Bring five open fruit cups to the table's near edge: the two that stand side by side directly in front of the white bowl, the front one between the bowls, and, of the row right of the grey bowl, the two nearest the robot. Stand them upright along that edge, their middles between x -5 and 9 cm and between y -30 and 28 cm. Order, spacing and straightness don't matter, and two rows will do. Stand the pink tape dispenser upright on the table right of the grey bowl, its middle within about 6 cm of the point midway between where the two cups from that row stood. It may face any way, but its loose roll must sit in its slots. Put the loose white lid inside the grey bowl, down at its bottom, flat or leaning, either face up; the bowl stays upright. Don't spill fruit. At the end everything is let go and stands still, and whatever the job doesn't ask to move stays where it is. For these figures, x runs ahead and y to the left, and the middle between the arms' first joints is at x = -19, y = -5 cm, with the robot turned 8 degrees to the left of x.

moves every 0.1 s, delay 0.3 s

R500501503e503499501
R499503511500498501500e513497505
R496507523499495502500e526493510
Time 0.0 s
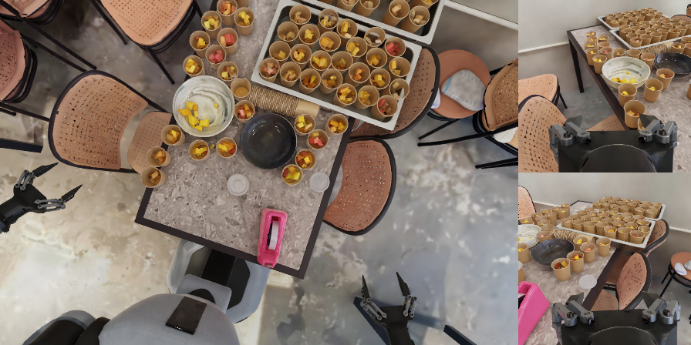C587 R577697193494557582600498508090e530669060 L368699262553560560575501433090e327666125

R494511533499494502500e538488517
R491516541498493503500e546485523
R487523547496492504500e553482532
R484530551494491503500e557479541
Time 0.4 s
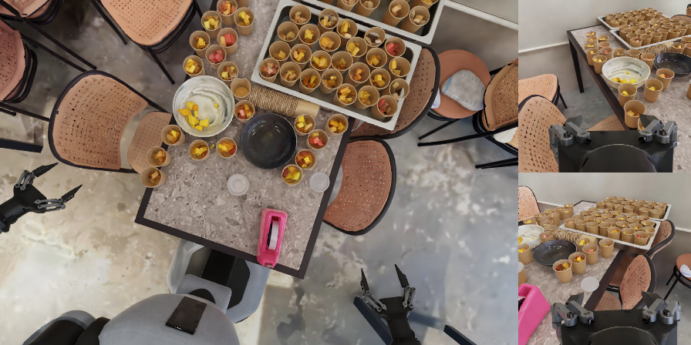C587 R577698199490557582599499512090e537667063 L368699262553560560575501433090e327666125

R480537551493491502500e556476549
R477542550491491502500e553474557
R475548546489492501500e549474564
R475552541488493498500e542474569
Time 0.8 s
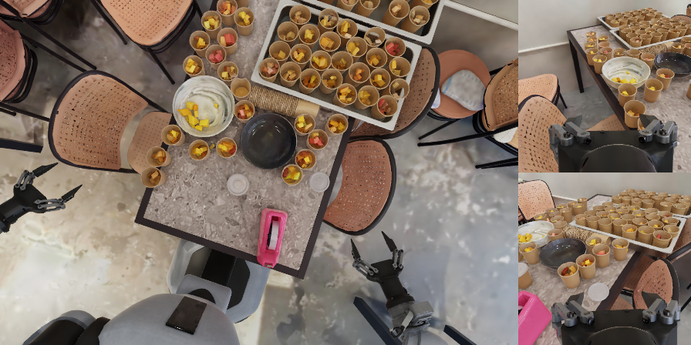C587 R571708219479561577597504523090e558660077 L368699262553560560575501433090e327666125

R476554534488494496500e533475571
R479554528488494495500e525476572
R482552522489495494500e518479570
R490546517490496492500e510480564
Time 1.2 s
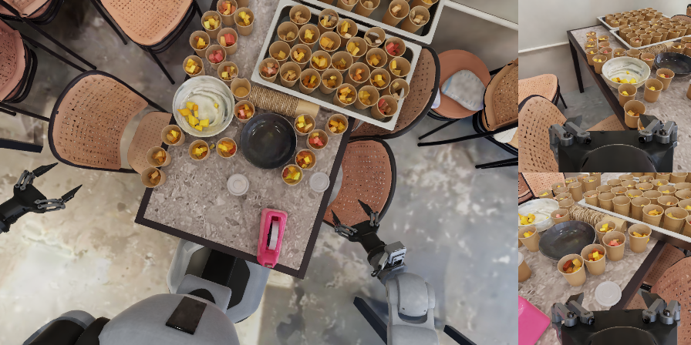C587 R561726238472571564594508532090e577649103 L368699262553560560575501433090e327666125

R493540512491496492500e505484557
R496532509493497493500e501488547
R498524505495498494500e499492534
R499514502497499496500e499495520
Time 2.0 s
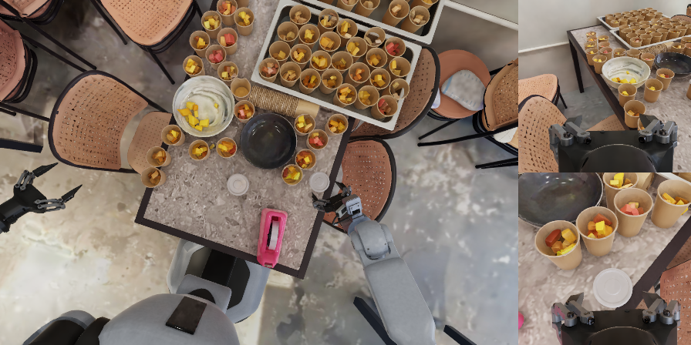C587 R553754250480587546592500540090e585638142 L368699262553560560575501433090e327666125

hold
R499505503
R498511505
R497514506
R498513506
R498513507
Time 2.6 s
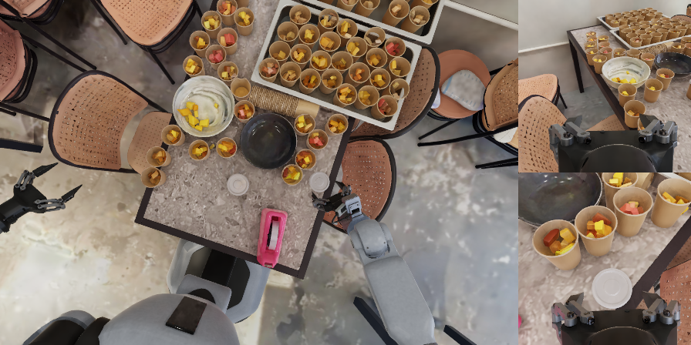C587 R553755250480587546592500540090e585638144 L368699262553560560575501433090e327666125

R498512506
R499509505
R499506504
R500503502500500500494
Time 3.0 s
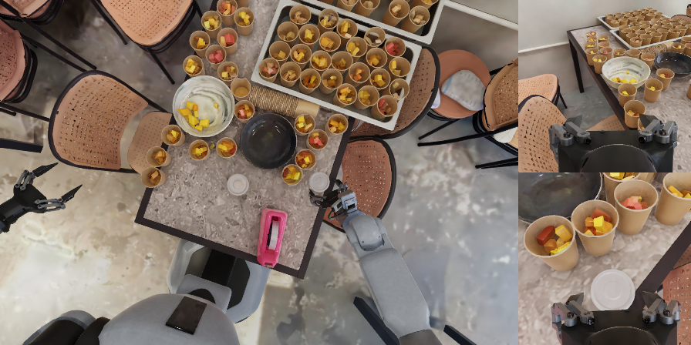C587 R552761253480587545592500540090e584639150 L368699262553560560575501433090e327666125

R500501501500500500494
R500500501500500500488
R499500501500500500488
R499500500500500500488
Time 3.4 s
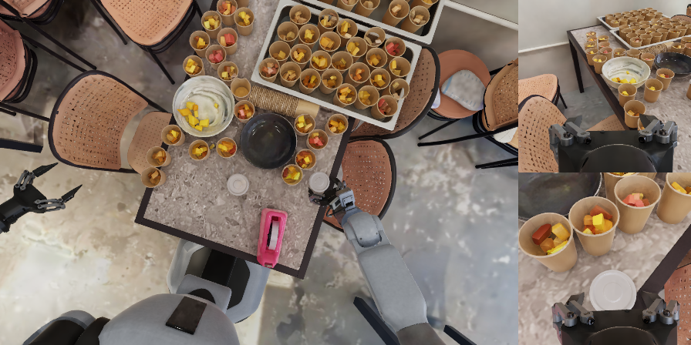C587 R552763254480587545592500540087e584640152 L368699262553560560575501433090e327666125

R500500500500500500488
R500500500500500500488
R500500500500500500488
R500500500500500500494
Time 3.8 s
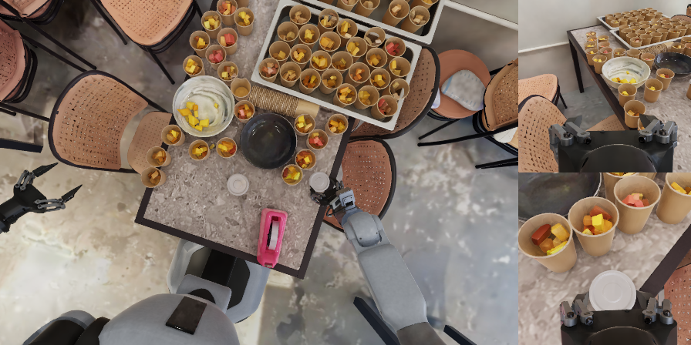C587 R552763254480587545592500540074e584640152 L368699262553560560575501433090e327666125

R500500500500500500494
R500498500500500500494
R500496500500500500504
R499490501
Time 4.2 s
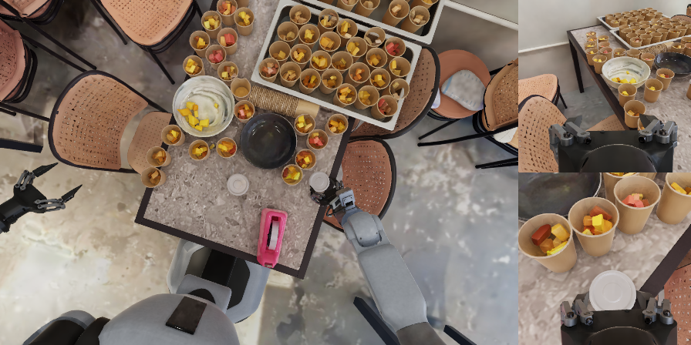C587 R552763254480587545592500540074e584640152 L368699262553560560575501433090e327666125

R498486502
R497484503
R497484502e499489498
R498484502e499488499
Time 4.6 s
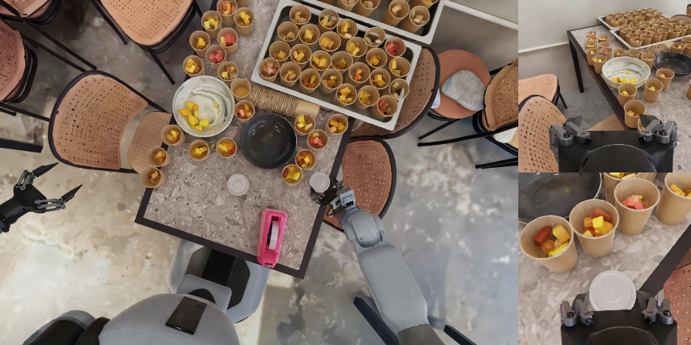C587 R552761254480587545592500540074e584639152 L368699262553560560575501433090e327666125

R498485502
R497485502
R498487501
R498486502
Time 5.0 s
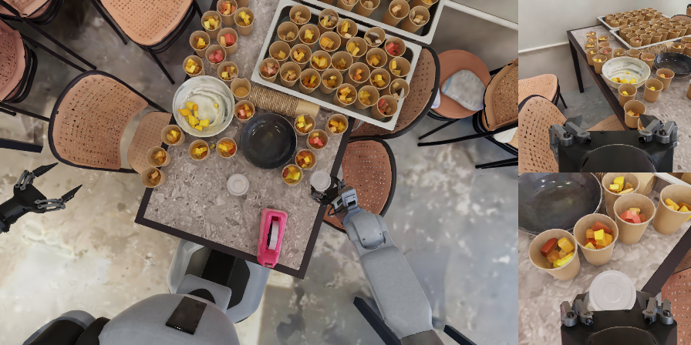C587 R551755255480587545592500540074e584636150 L368699262553560560575501433090e327666125

R498485502
R497484503e498487500
R498484502e497485501
R498485502
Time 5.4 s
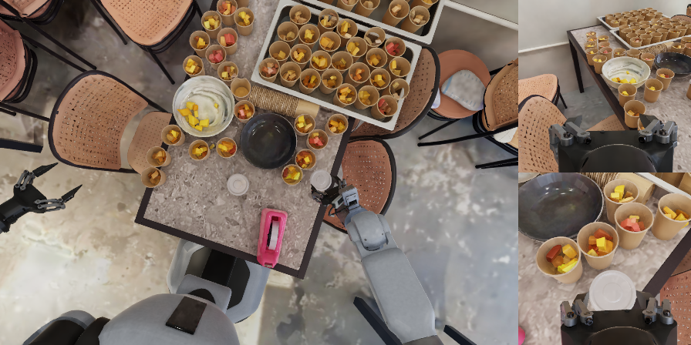C587 R551750256480587545592500540074e583633149 L368699262553560560575501433090e327666125

R498485501
R497485502
R497487502e497487501
R498492501e497489502
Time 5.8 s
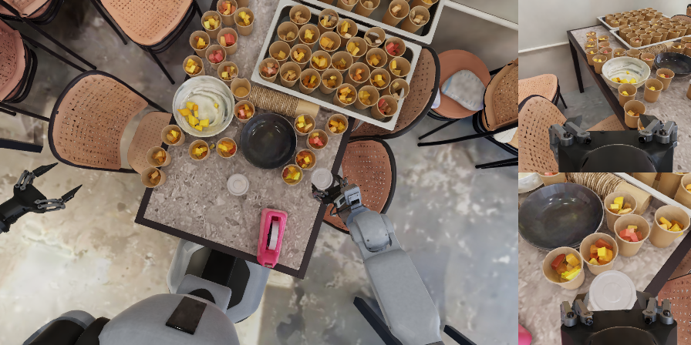C587 R550744257480587545592500540074e583629148 L368699262553560560575501433090e327666125

hold
hold
hold
hold
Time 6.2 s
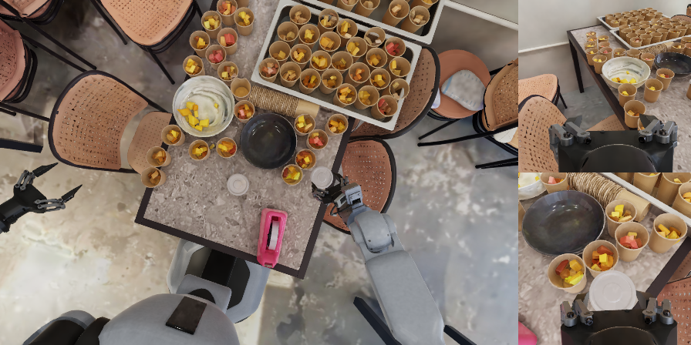C587 R549739257480587545592500540074e582626148 L368699262553560560575501433090e327666125

R497499506e499499506
R489498522501501499500e495497522
R477497542502503498500e490495543
R460498553502503498500e483497558
R443502556502503499500e477502567
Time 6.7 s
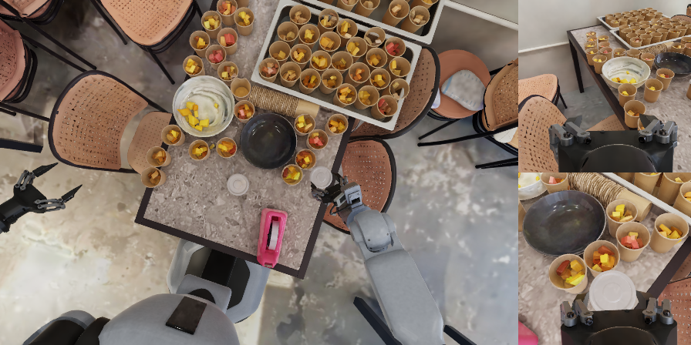C587 R548739259480587545592500539074e581626152 L368699262553560560575501433090e327666125

R430507550501504500500e472508567
R427511537499503501500e470512560
R435511524498502502500e473513547
R458508514498501502500e482510529
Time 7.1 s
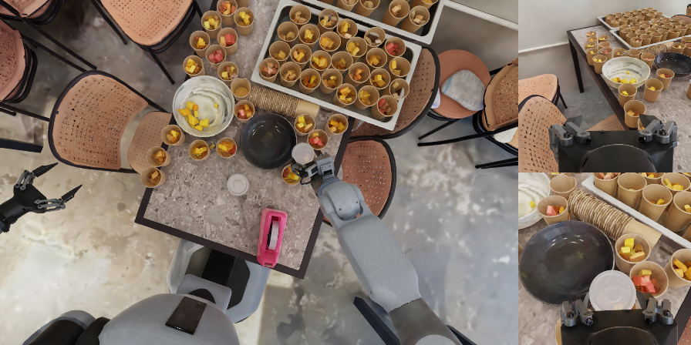C587 R534739277485586549594497534074e576625171 L368699262553560560575501433090e327666125

R483504506e493505511
R499501502
hold
hold
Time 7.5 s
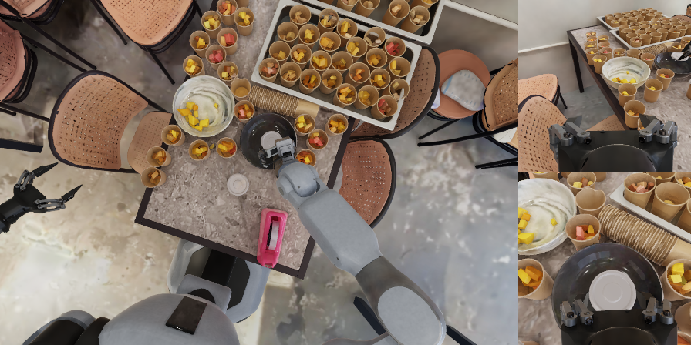C587 R508743288484587547595501531074e565629190 L368699262553560560575501433090e327666125

hold
R499506501
R497511502
R496515502
R496515502
R497514502e492500510
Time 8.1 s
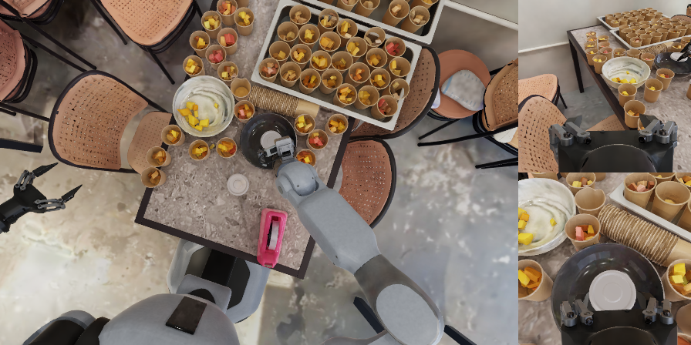C587 R508745289484587547595501531074e565630191 L368699262553560560575501433090e327666125

R497514502e491500510
R498514502
R498515501
R497516501
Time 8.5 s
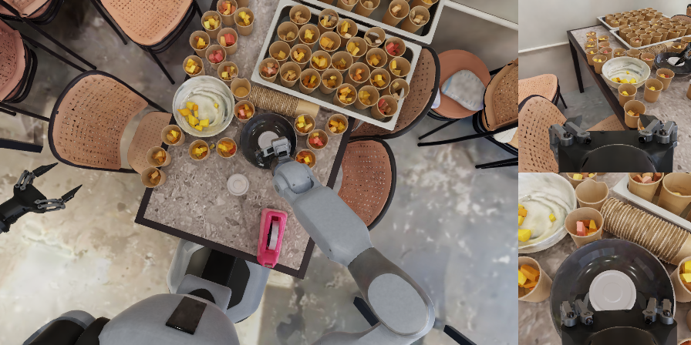C587 R506750289484587547595501531074e563632195 L368699262553560560575501433090e327666125

R497514502
R498511501
R499508501
R500505501500500500516
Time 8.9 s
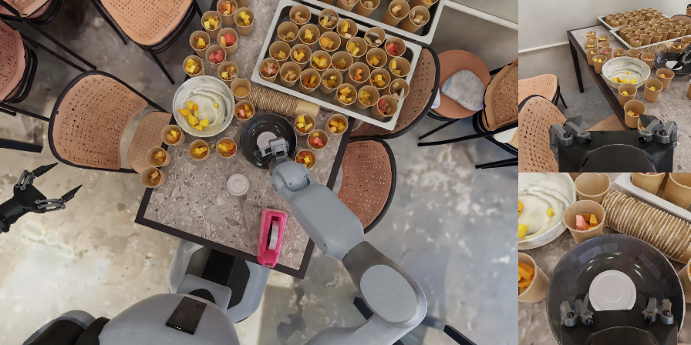C587 R505756290484587547595501531074e561635197 L368699262553560560575501433090e327666125

R500503500500500500516
R501500500501500500512
R501500499
R501494497
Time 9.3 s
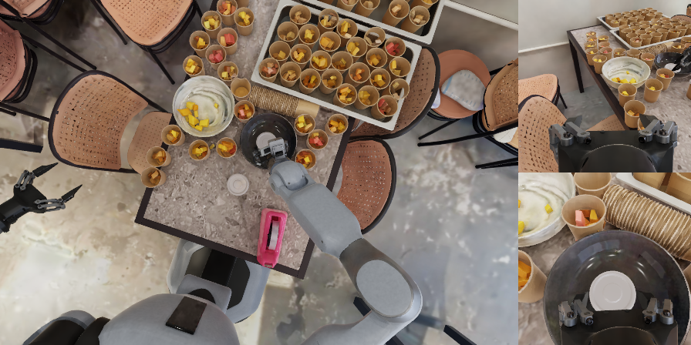C587 R504758290484587547595501531081e560637198 L368699262553560560575501433090e327666125

R501488497
R502485497
R501485497
R501485497
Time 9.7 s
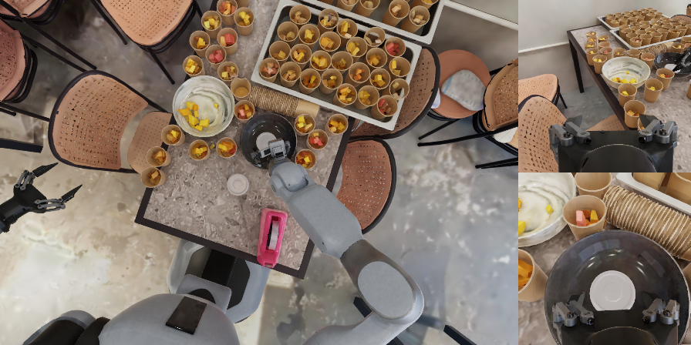C587 R505757290484587547595501531088e561636198 L368699262553560560575501433090e327666125

R500487498
R500487498e499487497
R500486498e499485497
R501485498
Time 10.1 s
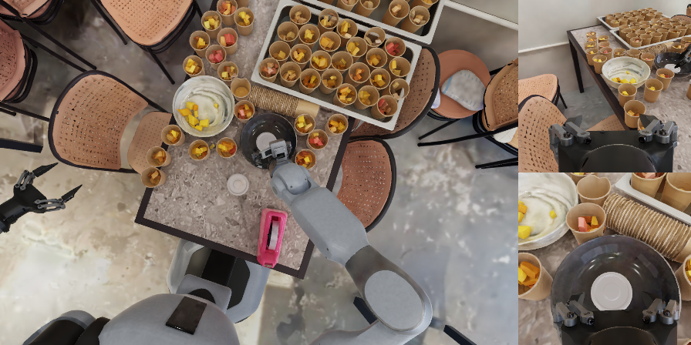C587 R505751288484587547595501531088e562632195 L368699262553560560575501433090e327666125

R501486496
R502485496
R501488497
R500493499
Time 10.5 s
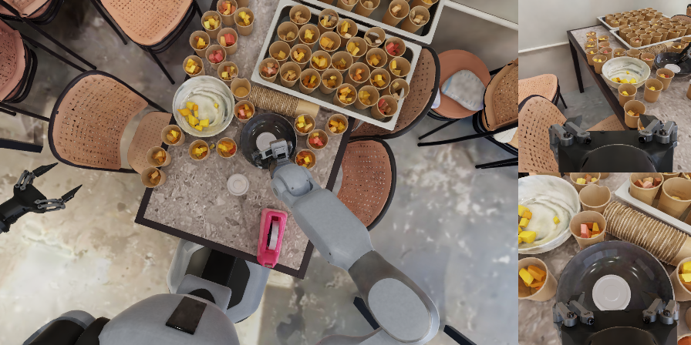C587 R505746288484587548595501531088e562627194 L368699262553560560575501433090e327666125

R500498499e497495501
Re497496502
hold
hold
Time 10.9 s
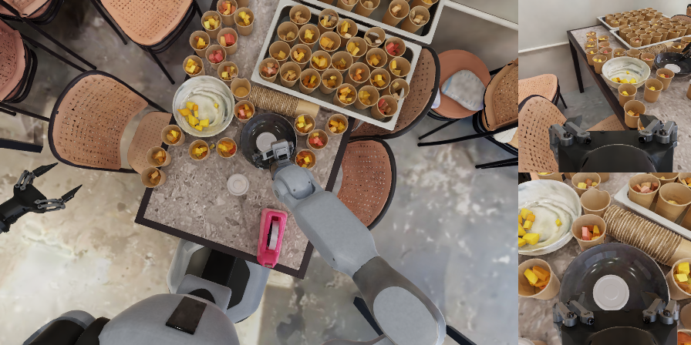C587 R506742287484587547595501530088e563625192 L368699262553560560575501433090e327666125

hold
R506499494498503499500e501496497
R524496476495511499500e507487485
R541494454492518499500e515479470
R547494437490522498500e518477461
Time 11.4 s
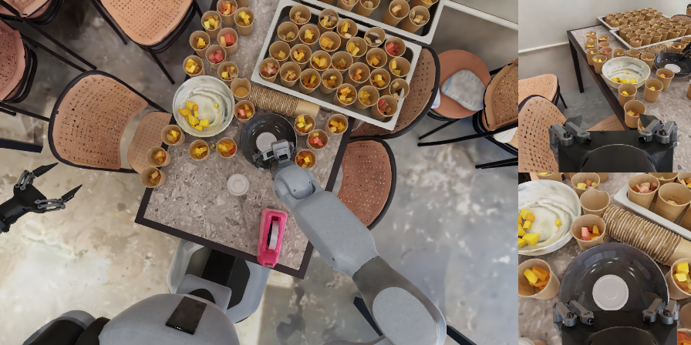C587 R506742286485587547596501530088e563623191 L368699262553560560575501433090e327666125

R537495434489519498500e515480462
R520497451492512500500e510487473
R508499478497505500500e504494488
R502500495
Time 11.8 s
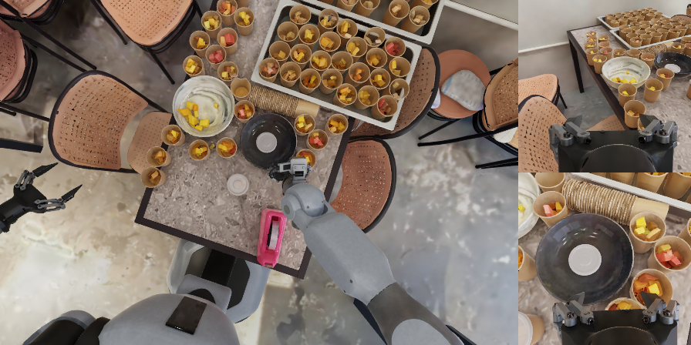C587 R522740267498592538600501503088e567617181 L368699262553560560575501433090e327666125

hold
hold
hold
R501505502
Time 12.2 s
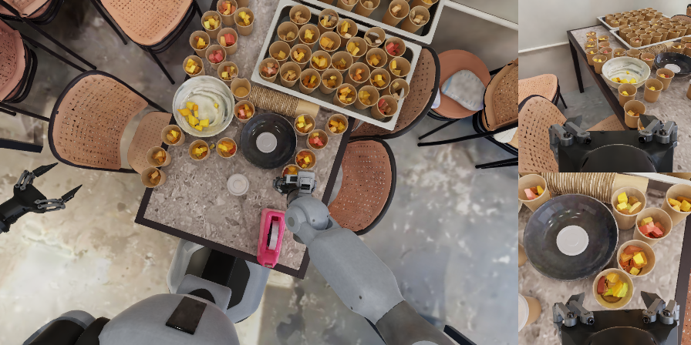C587 R525740258501594534600501496088e569614176 L368699262553560560575501433090e327666125

R502511504
R502515505
R502515505
R501513504
R501512504500500500494
R501511504500500500494
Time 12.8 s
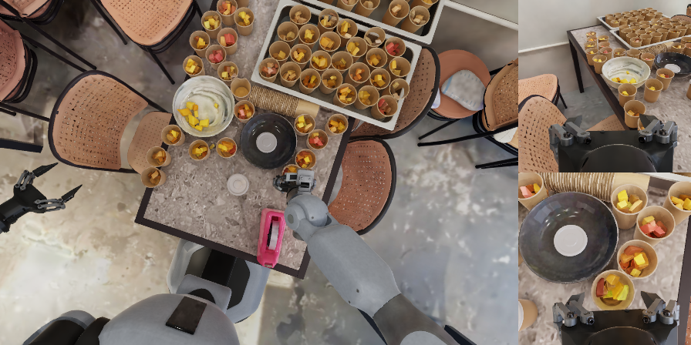C587 R525744260501594534600501496088e569616178 L368699262553560560575501433090e327666125

R501508503500500500491
R501504501500500500488
R501503501500500500488
R501502501500500500488
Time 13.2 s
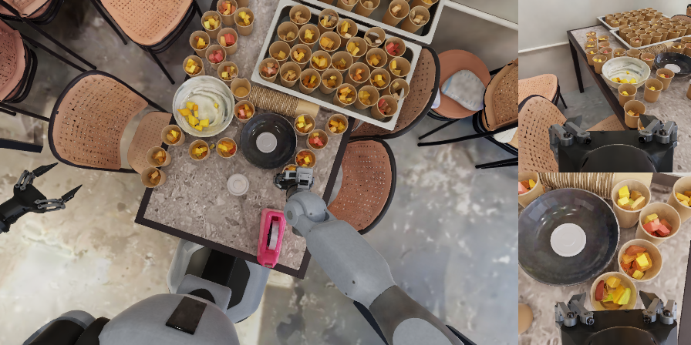C587 R525748261501594534600501496084e568618181 L368699262553560560575501433090e327666125

R501501501500500500488
R501498500500500500488
R501497500500500500488
R498493497500500500494
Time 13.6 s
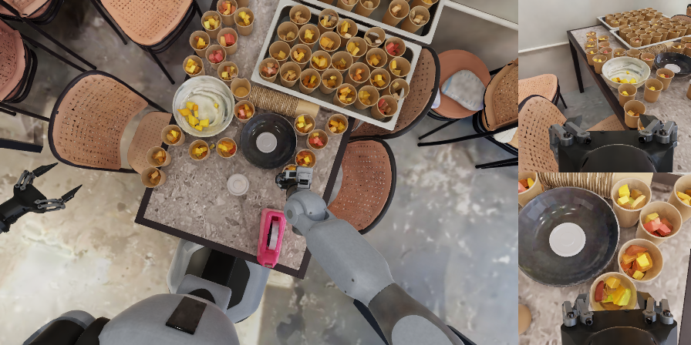C587 R525749261501594534600501496070e568619181 L368699262553560560575501433090e327666125

R496490493500500500494
R495488491500500500494
R495488490500500500504
R494489491
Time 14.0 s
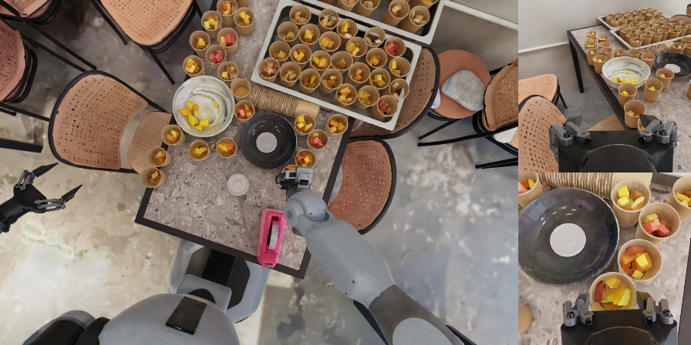C587 R525748261501594534600500496068e568618181 L368699262553560560575501433090e327666125

R496493494
R498496498
hold
hold
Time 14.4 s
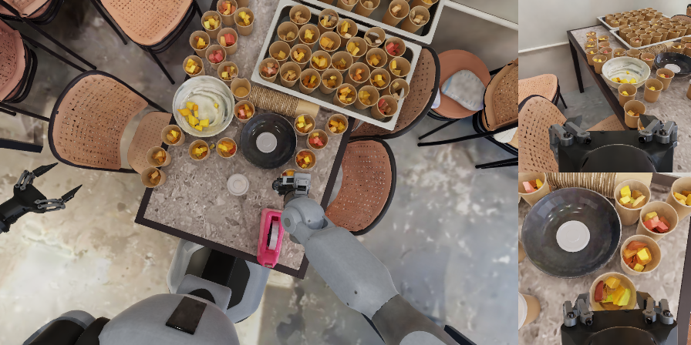C587 R523743257501594534600500496068e569615178 L368699262553560560575501433090e327666125

hold
R479490494500490501500e499494497
R437470475501469502500e495481492
R412458451501455501500e492471487
R431467448499462499500e492475489
R469486471499483499500e496488495
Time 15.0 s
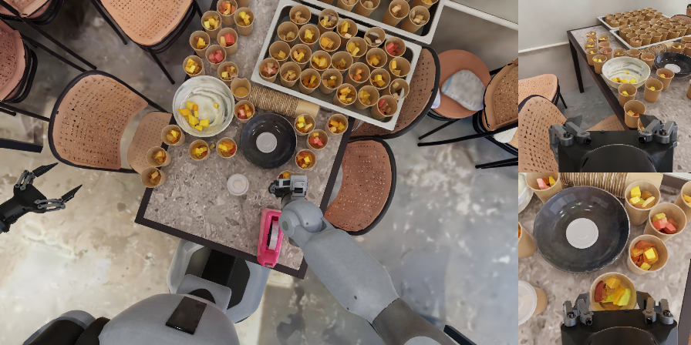C587 R521742256499594534600500501068e569614177 L368699262553560560575501433090e327666125

R494497494500497499500
hold
hold
hold
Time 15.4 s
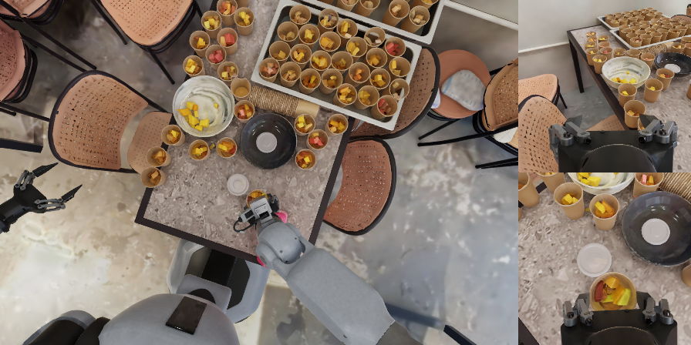C587 R495729240484594529589501546069e566606173 L368699262553560560575501433090e327666125

hold
R493505495500496500500e499502505
R475519480500486498500e493507520
R453534459499476498500e486515537
R438538443498470500500e481521545
R439531440498472502500e481522541
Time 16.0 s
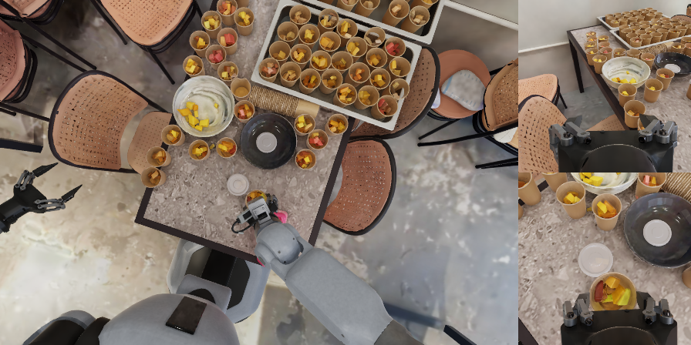C587 R495730240484594530588500548068e566606174 L368699262553560560575501433090e327666125

R457519455498481503500e486517528
R481508478499492502500e495508511
R496502495
hold
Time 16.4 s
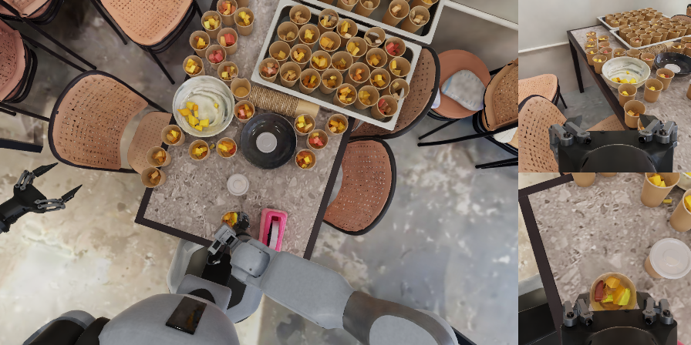C587 R471743220474594521562499579069e559613190 L368699262553560560575501433090e327666125

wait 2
R505502497
R510504495
R514506494
R514506495e500492494
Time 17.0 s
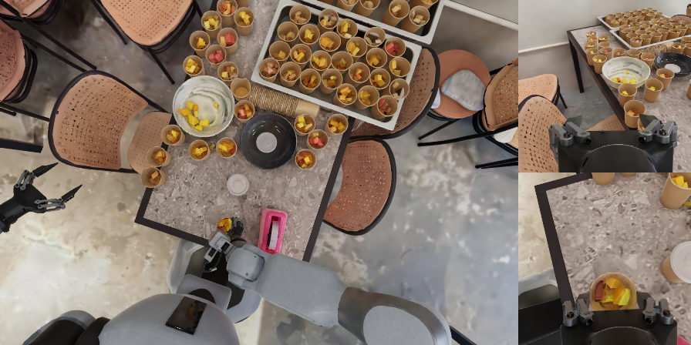C587 R469745217472594520558500581069e558615192 L368699262553560560575501433090e327666125

R514505495e499490495
R513504495
R507505497
R502506499
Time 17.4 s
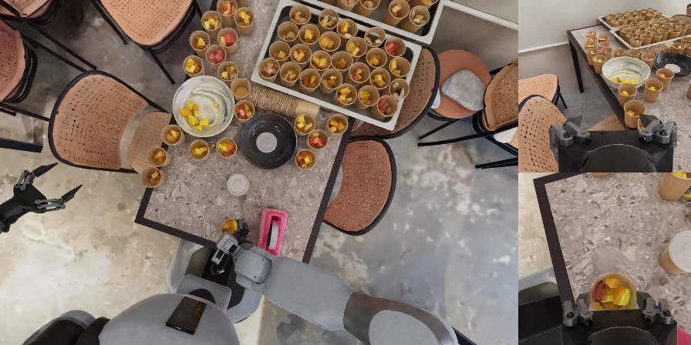C587 R473747215472594520558500581069e560614190 L368699262553560560575501433090e327666125

R501505500499500500521
R501503501499500500521
R502501501500501499516
R502500500500500499505e496495502
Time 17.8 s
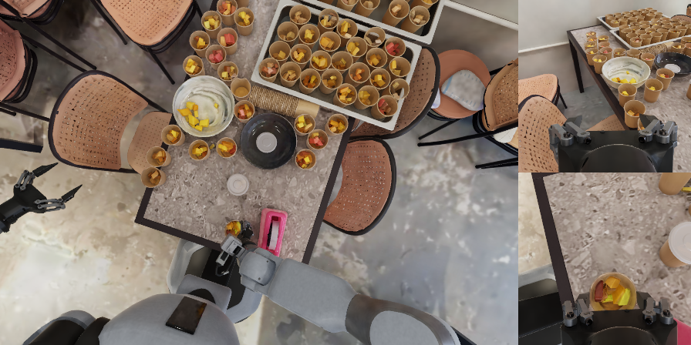C587 R475748213472594520558500581069e560613189 L368699262553560560575501433090e327666125

R502494498e497489496
R504488498
R504485497
R504485497
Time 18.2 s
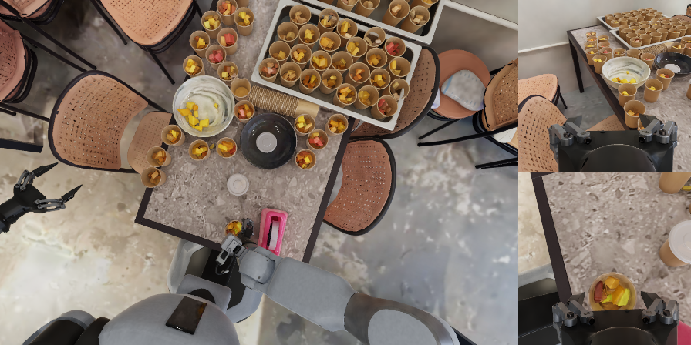C587 R476748214472594519558501581088e560613189 L368699262553560560575501433090e327666125

R504485498
R503486498
R502489499e495484491
R501494499e494488497
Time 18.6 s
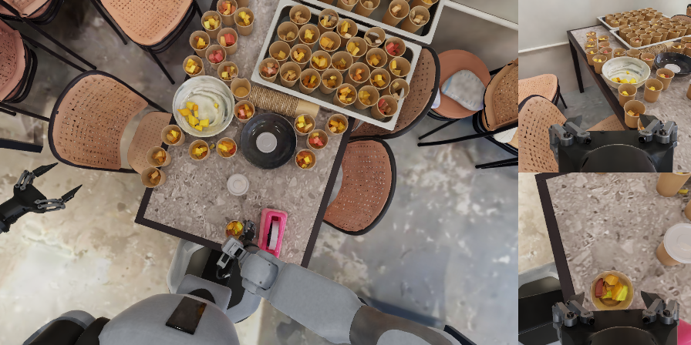C587 R477743213472594519558501581088e560608184 L368699262553560560575501433090e327666125

R502499500
hold
hold
hold
